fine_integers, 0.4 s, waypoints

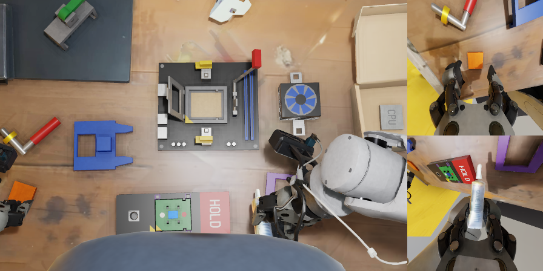R 207 -107 111, -28 45 -85, -19 -89 -41, 32. L 220 339 51, 30 -7 -95, -25 -97 0, 55. Camera 197 -6 1036, 16 1 -99, 6 -100 0
20700,-10691,11077,-26459,1622,4440,3197,21976,33904,5119,30434,-3848,4795,5525

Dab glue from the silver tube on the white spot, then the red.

19420,-21091,8768,-27144,-5262,-590,0,21954,33910,5112,30437,-3857,4782,5642
